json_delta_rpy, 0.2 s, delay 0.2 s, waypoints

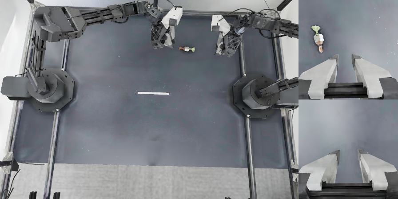R 201 -288 59, -14 28 -95, 96 -19 -20, 30. L 202 -71 108, -33 -60 -73, -93 34 14, 22. Camera -226 18 899, 22 0 -98, 3 -100 1

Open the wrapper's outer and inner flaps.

{"right": {"position": {"x": -2.0, "y": 2.4, "z": -0.6}, "rotation": {"roll": -0.8, "pitch": -2.3, "yaw": 0.0}, "grip": 0.48}, "left": {"position": {"x": -3.0, "y": 26.0, "z": 30.2}, "rotation": {"roll": -7.9, "pitch": 2.3, "yaw": 3.8}, "grip": 0.38}}
